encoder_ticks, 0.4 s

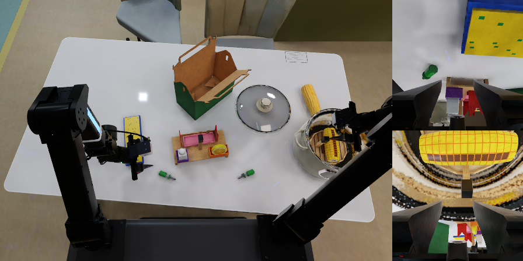R joints -47 136 105 -72 -24 -133, 303 -492 156, 10 47 -88, -98 18 -2, 43. L joints 5 135 41 8 43 84, 263 164 50, 8 -64 -76, 98 17 -4, 52. Camera -3 -4 912, 40 -2 -92, -4 -100 0
1511,3599,3241,1228,1778,533,43,2106,3585,2517,2134,2542,3006,52

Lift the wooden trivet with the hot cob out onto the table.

1498,3605,3239,1206,1791,490,43,2044,3637,2635,1845,2548,3361,44
